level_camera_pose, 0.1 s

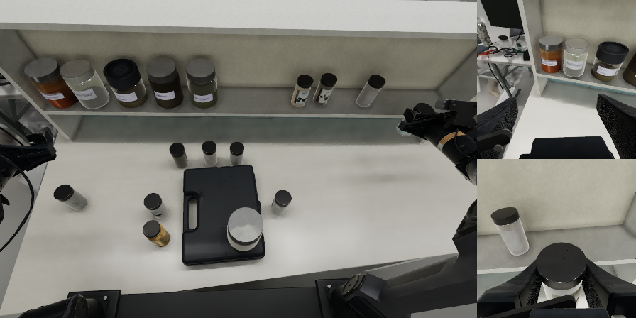R 502 477 439, 1 35 94, 100 3 -2, 42. L -410 385 265, -27 41 87, 96 -1 29, 97. Camera 694, 3 86 52, 100 -3 0
R625619360501535594600503498042 L398596316473541587596499529097

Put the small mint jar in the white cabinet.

R638617359517535592598502480000 L398596316473541587596499529096
